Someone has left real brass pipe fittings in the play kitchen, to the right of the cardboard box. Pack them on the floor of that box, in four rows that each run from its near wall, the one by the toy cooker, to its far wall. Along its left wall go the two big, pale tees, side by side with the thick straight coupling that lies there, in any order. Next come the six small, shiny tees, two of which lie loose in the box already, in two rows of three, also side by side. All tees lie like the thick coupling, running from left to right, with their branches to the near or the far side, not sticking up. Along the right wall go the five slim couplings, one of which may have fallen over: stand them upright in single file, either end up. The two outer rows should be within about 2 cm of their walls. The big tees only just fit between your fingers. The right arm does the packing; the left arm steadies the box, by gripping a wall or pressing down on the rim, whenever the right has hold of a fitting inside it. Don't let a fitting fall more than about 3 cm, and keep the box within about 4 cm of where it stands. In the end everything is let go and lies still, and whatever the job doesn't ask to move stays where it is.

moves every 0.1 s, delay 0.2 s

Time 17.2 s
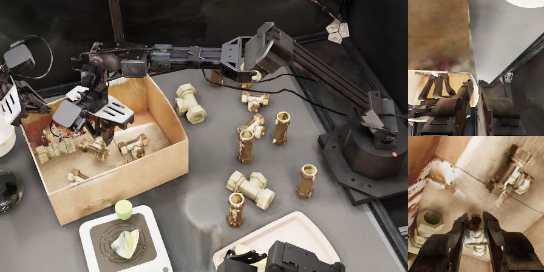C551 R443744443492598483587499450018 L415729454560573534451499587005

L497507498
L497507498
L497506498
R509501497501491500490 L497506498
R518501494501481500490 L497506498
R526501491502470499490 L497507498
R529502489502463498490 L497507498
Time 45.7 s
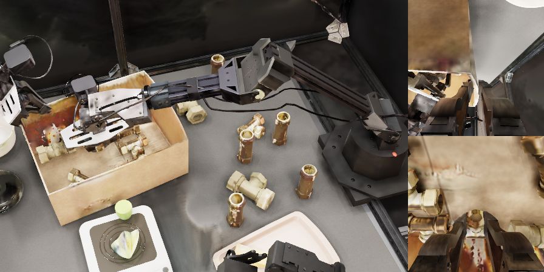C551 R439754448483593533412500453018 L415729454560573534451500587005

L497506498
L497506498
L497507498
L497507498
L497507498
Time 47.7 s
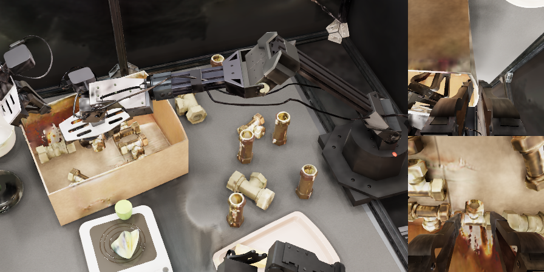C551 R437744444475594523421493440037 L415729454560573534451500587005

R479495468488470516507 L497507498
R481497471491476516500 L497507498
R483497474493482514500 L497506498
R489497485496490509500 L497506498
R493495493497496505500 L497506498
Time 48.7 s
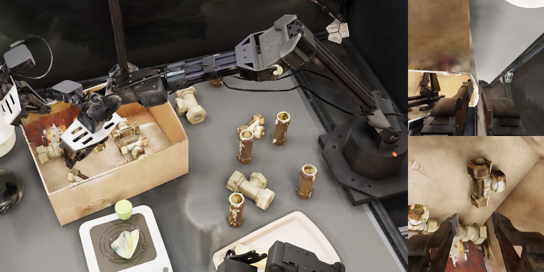C551 R430745430452588494454469417043 L415729454560573534451500587005

R498495501 L497506498
R499497500 L497507498
R499498499 L497507498
L497507498
L497506498
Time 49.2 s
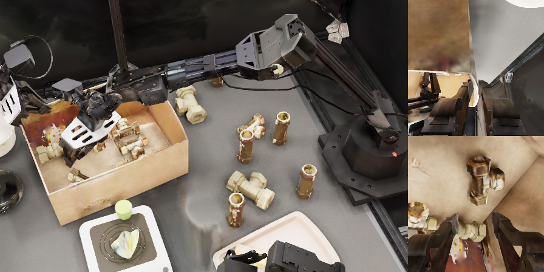C551 R429743431452587494454469417043 L415729454560573534451500587005

L497506498
L497506498
R499510497 L497507498
R499520494 L497507498
R498529493 L497506498
R498540491 L497506498
R500535490500500497500 L497506498
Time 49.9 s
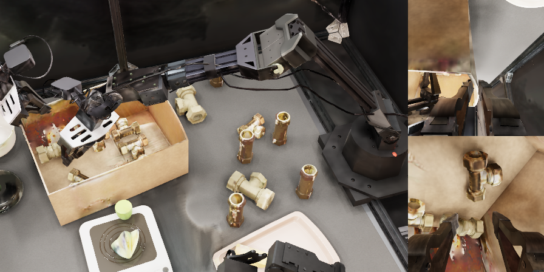C551 R427744431448585494455467417043 L415729454560573534451500587005

R501525492 L497507498
R501515493 L497507497
R502514494 L497506498
R502514495 L497507498
R502514495 L497507498
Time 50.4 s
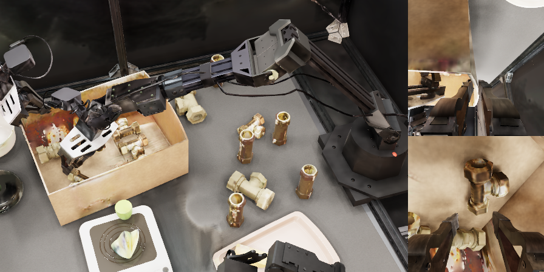C551 R427749430449586494455468417043 L415729454560573534451500587005

R502511496 L497506498
R501507497 L497506498
R501503499500500500460 L497506498
R500501500500500500460 L497507498
R501501500500500499470 L497507498
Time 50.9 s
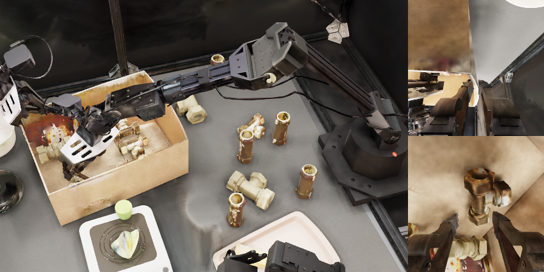C551 R427752428450586494454468417030 L415729454560573534451500587005

R502501503500500499474 L497507498
R501501503500500499474 L497506498
R501500502500500500474 L497506498
L497506498
R501500502 L497507498
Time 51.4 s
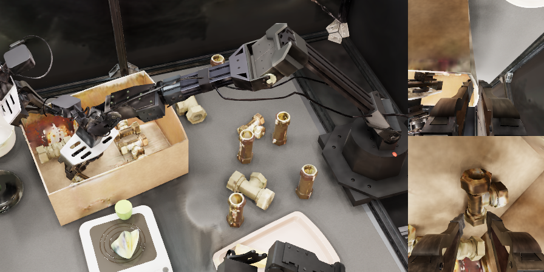C551 R428752427451587494454468417027 L415729454560573534451500587005

R501492501 L497507498
R501485501 L497506498
R500475501 L497506498
R499464501 L497507498
R497460501 L497507498
R494459501500500504490 L497506498
R494468500500500504490 L497506498
R495476500500500504490 L497506498
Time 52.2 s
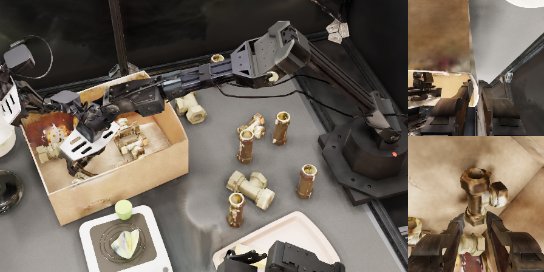C551 R429747428454589494453470417027 L415729454560573534451500587005

R495479500500500504490 L497507498
R495479501500500504490 L497507498
R495479501500500504490 L497507498
R495479500500500504490 L497506498
R496483500500500503490 L497506498
R497490501 L497506498
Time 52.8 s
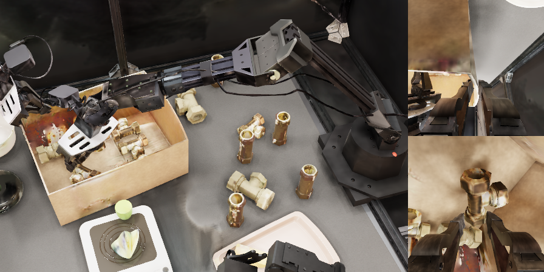C551 R428743428452588494454469417027 L415729454560573534451500587005

R499496501 L497507498
L497507498
L497506498
L497506498
L497506498
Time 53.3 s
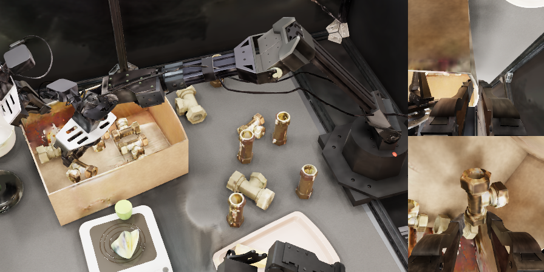C551 R428741428451587494454469417027 L415729454560573534451500587005

L497507497
L497507497
L497507498
L497507498
L497507498
L497506498
L497506498
L497506498
R506499497501489498490 L497507498
R513498495502479496490 L497507498
R517499495501471495490 L497506498
R519502496500467495490 L497506498
R519505496498465496490 L497506498
R518506496497464498490 L497507498
R516509495495464500490 L497507498
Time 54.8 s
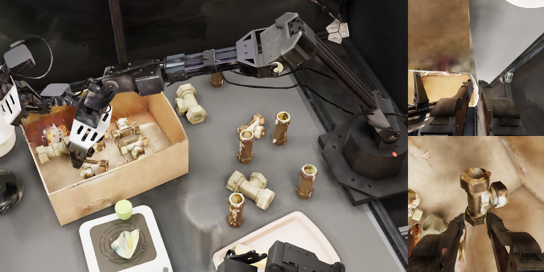C551 R434740426462590478496474404027 L415729454560573534451500587005

R515513495494464501490 L497507498
R515525493494473500490 L497506498
R515535493495481499490 L497506498
R512537494496491498490 L497506498
R510536495497497496490 L497507498
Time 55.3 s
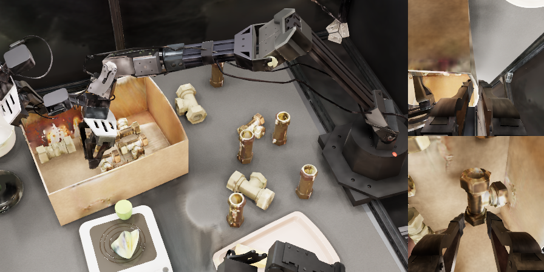C551 R440743425474587458544472415027 L415729454560573534451500587005

R508532496498500496490 L497507498
R507528497498500496490 L497506498
R507523497498500496490 L497506498
R506520497498500496490 L497506498
R506519498498500496490 L497507497
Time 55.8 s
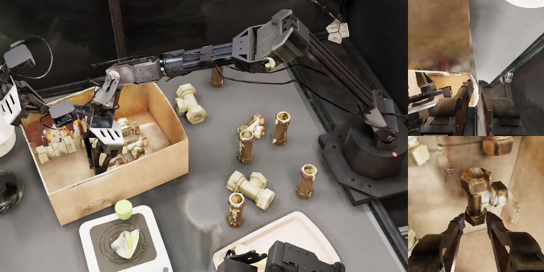C551 R441747424474586457546471416027 L415729454560573534451500587005

R506518498498501496490 L497507497
R506518498499501496490 L497507498
R505517498499501496490 L497507498
R504514498499500496490 L497507498
R503508498 L497506498
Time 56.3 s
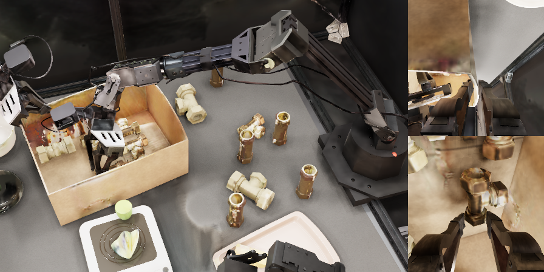C551 R442751424476587456545470416026 L415729454560573534451500587005

R501503500 L497506498
L497506498
L497507497
L497507497
L497507498
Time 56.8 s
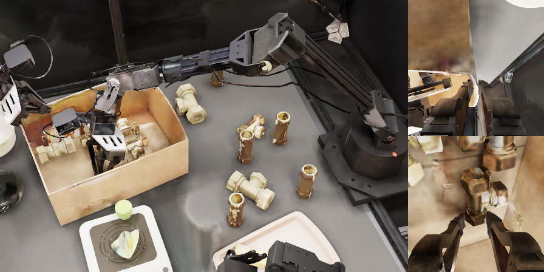C551 R443752424478587456545469416026 L415729454560573534451500587005

R499499500500500501515 L497507498
R500499500500500501515 L497507498
R500500500500500501513 L497506498
L497507497
L497507497
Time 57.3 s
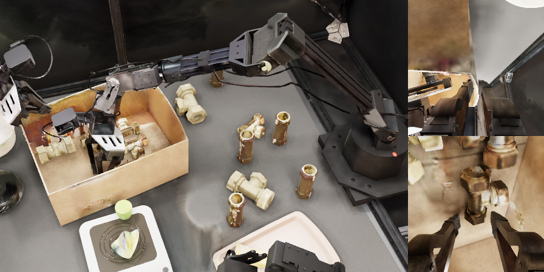C551 R442752424477587456544469416040 L415729454560573534451500587005

L497507498
L497506498
R499486502 L497507498
R498474504 L497507498
R498450504503495500500 L497507498
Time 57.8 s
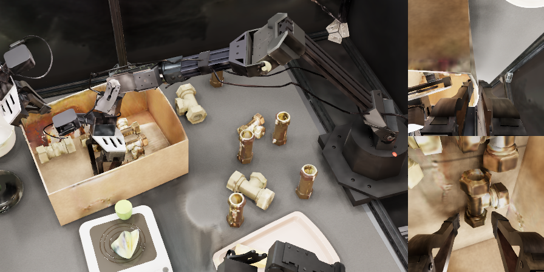C551 R443753424478587455544468416040 L415729454560573534451500587005

R496430506505491501500 L497506498
R503424503510479500512 L497506498
R509426501513469499512 L497507497
R525443495513464497507 L497507497
R539462490512463495500 L497507498
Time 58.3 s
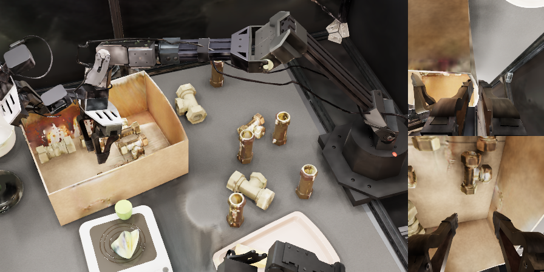C551 R443728426487591460562476425050 L415729454560573534451500587005

R551481488510462493500 L497506498
R558488488508461493500 L497507498
R563492489505461492500 L497507498
R565498489504461491500 L497507498
R566502490501461488500 L497506498
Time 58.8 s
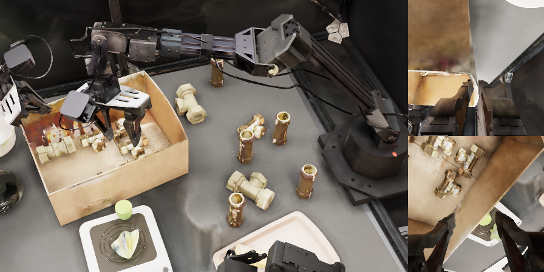C551 R464720423516595474592476470051 L415729454560573534451500587005

R566504489499460487500 L497506498
R566506490497461486500 L497506498
R566508490495462485500 L497507497
R563515491493463483500 L497507497
R561522491491463481500 L497507498
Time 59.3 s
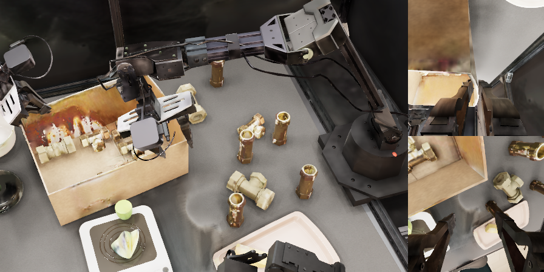C551 R495723419546588492584459534051 L415729454560573534451500587005

R552533493490468482500 L497507498
R544539494491472483500 L497506498
R530538497494482488500 L497506498
R520537498497490491500 L497506498
R512525500500495495500 L497507497
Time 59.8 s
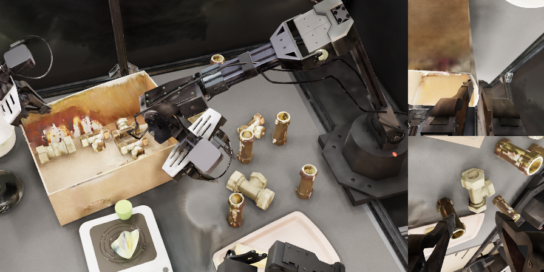C551 R512736417564577503554452570051 L415729454560573534451500587005

R508515501501498496500 L497507497
R505508500501498497500 L497507497
R505506500501498496500 L497507498
R505505500501499496500 L497507498
R505505500501499497500 L497507498
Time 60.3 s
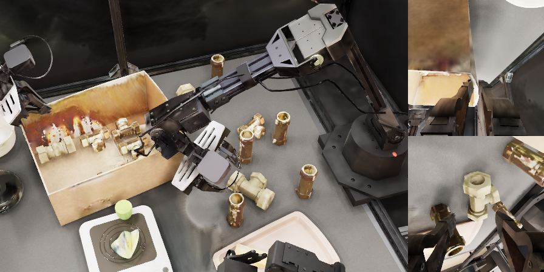C551 R514740417565576504552452571051 L415729454560573534451500587005

R504503500 L497506498
R502502500 L497506498
L497506498
L497507497
L497507497
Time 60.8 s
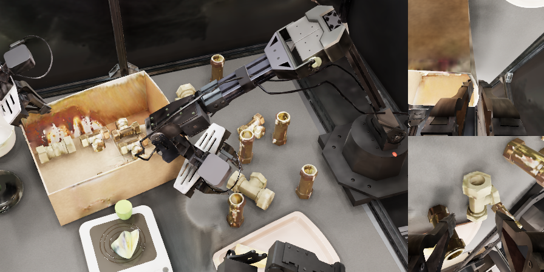C551 R515741417567574505550450571051 L415729454560573534451500587005

L497507498
L497507498
R503509504 L497506498
R506518507 L497506498
R508524511 L497506498
R508526513 L497507497
R506520512 L497507497
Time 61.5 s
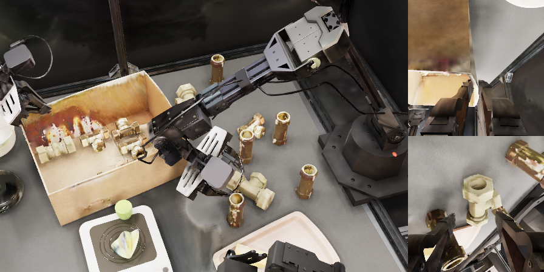C551 R517745418567574506549450572051 L415729454560573534451500587005

R504516510 L497507498
R502509507 L497507498
R501505505 L497507498
R500502504 L497506498
R500502504 L497506498
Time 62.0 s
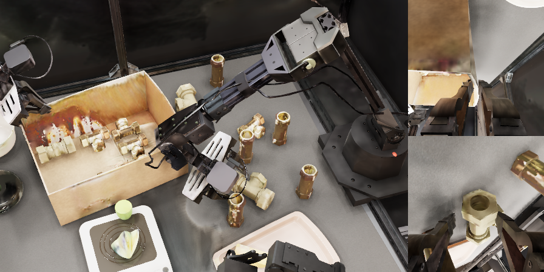C551 R518751420567574506549450572051 L415729454560573534451500587005

R500502504500501500460 L497507497
R500502504500501500460 L497507497
R499501502500501500461 L497507498
R500502502500501500460 L497507498
R500501502500501500460 L497507498
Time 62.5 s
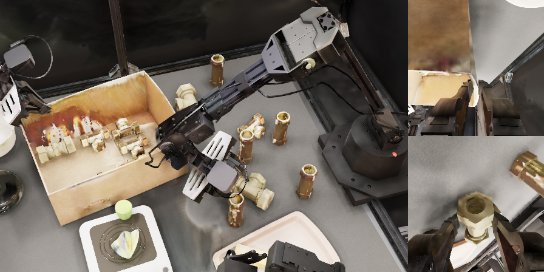C551 R519751421567574506549450572040 L415729454560573534451500587005

R499500502 L497507497
R500500502 L497507497
R500493503 L497506498
R499486502 L497507498
R500476502 L497507498
R499466501 L497506498
R497467500 L497506498
R496471500 L497506498
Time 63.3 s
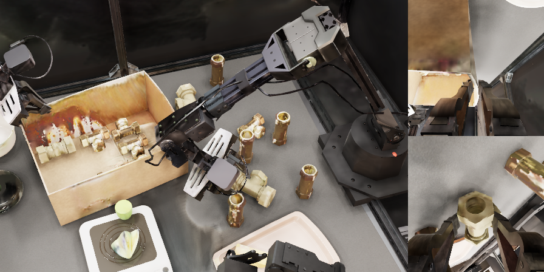C551 R520746422568573506548449572040 L415729454560573534451500587005

R496481499 L497507497
R497486499 L497507497
R496490500 L497507498
R496491499 L497507498
R496491499 L497507498
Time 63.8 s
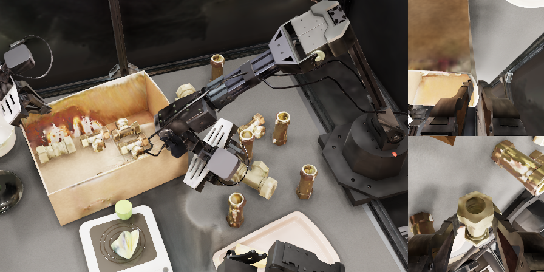C551 R519742422569573506548449572040 L415729454560573534451500587005

R496491499 L497506498
R497493499 L497506498
R499496499 L497507497
R499498500 L497507497
L497507498
L497507498
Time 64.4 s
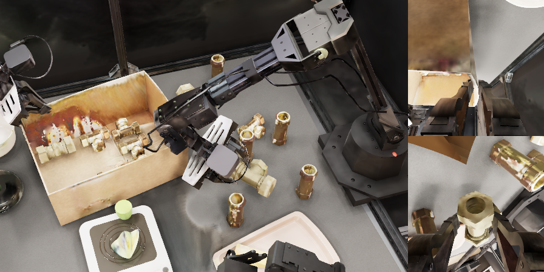C551 R519740421567574506549450572040 L415729454560573534451500587005

L497506498
L497506498
R500489500500500501490 L497507497
R500477500500500503490 L497507497
R493459500500501506490 L497507498
R487447500500502509490 L497507498
R473446499502511514490 L497507498
R462452499505520518490 L497506498
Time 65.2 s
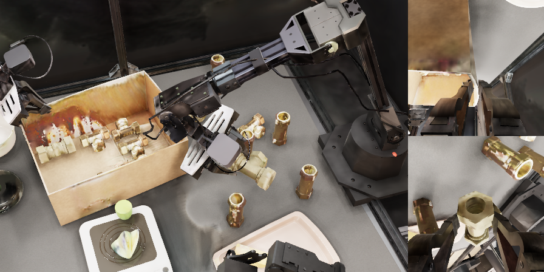C551 R515725421561579504555454570040 L415729454560573534451500587005

R452466500504529520490 L497507497
R448475500503533520490 L497507497
R444483499501536519490 L497507498
R441487498499536518490 L497507498
R439491497496537516490 L497506498
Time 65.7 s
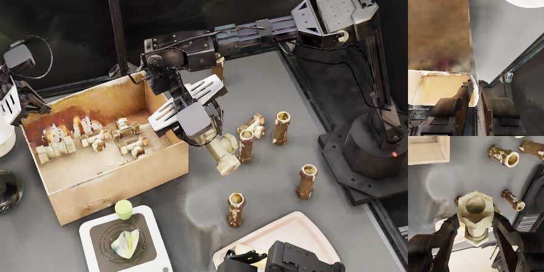C551 R497711421537592489588470537040 L415729454560573534451500587005

R438494497493537513490 L497506498
R437493497491538511490 L497507497
R436492497489538509490 L497507497
R435491496486538507490 L497507498
R435491496484538505490 L497507498
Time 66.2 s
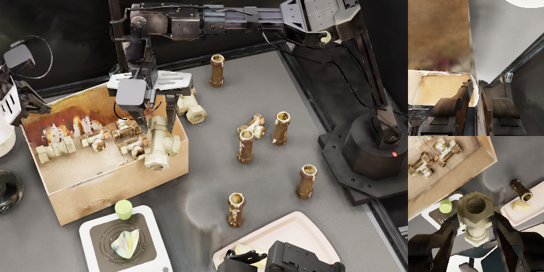C551 R473706420506595468597487481040 L415729454560573534451500587005

R434490497482538503490 L497506498
R433489497480537501490 L497506498
R441496497481532500490 L497507497
R449505497482527500490 L497507497
R464523496481525498490 L497507498
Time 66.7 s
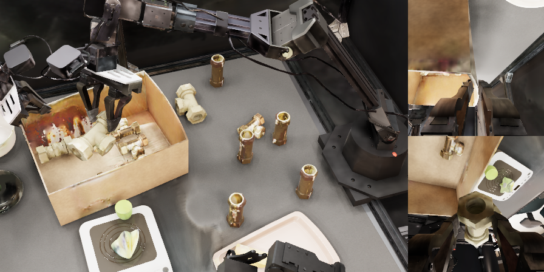C551 R445703419480583449569474432040 L415729454560573534451500587005

R475537496480525497490 L497507498
R486554497483520495490 L497506498
R492556499487515495490 L497506498
R495554499493508496490 L497507497
R496556498497503496490 L497507497
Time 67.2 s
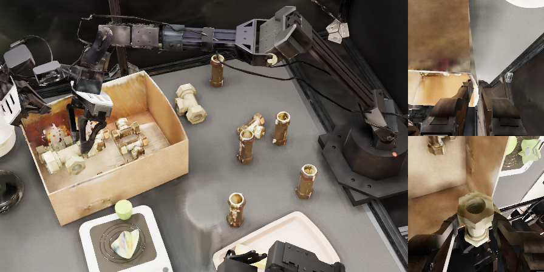C551 R438725418472574438543452424040 L415729454560573534451500587005

R497556498499500496490 L497507498
R497550498 L497507498
R496536498 L497507498
R496525498 L497506498
R496516499 L497507497
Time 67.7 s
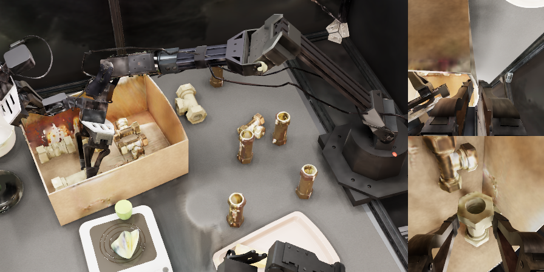C551 R438744418476574438541450424040 L415729454560573534451500587005

R497514499 L497507497
R497512498 L497507498
R498512498 L497507498
R498509499 L497506498
R497506500 L497506498
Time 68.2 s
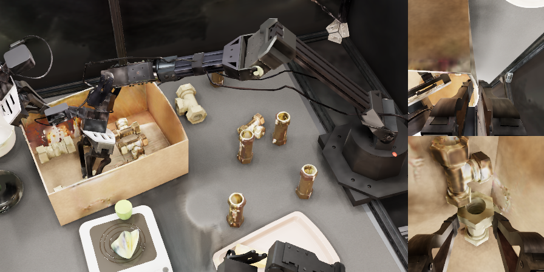C551 R438749418476574438541449424040 L415729454560573534451500587005

R497503499 L497507497
R497503499 L497507497
R497502500 L497507498
R497503499 L497507498
R498503499 L497507498
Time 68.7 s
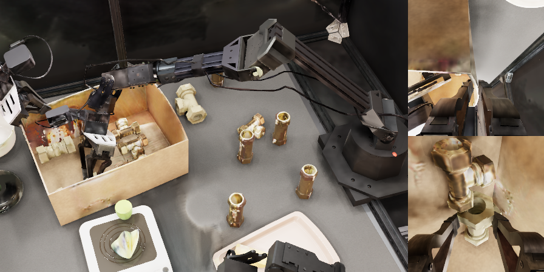C551 R438749418475574438541449424040 L415729454560573534451500587005

R499502499 L497507497
L497506498
L497506498
L497506498
L497507497
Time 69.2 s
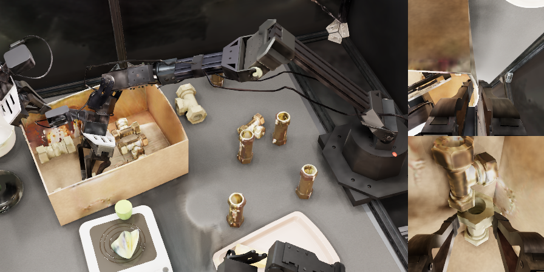C551 R437750418475574437541449424040 L415729454560573534451500587005

L497507497
L497507498
L497507498
R500501500500500500514 L497506498
R500501500500500500508 L497507497
R500501500500500500507 L497507497
L497507498
L497507498
L497506498
R501498500 L497506498
R501494500 L497507497
R498487506 L497507497
R495479512 L497507498
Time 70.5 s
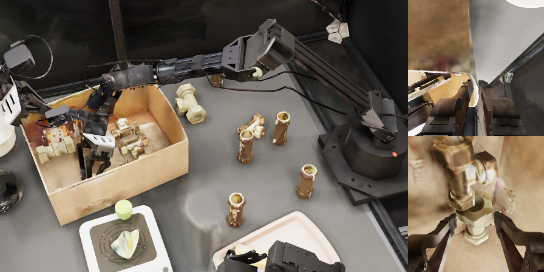C551 R437749418475574437541449424048 L415729454560573534451500587005

R500468520501502501500 L497507498
R507462527502504501500 L497507498
R524453535502514496500 L497507497
R538445539502523490500 L497507497
R547445541502530484500 L497506498
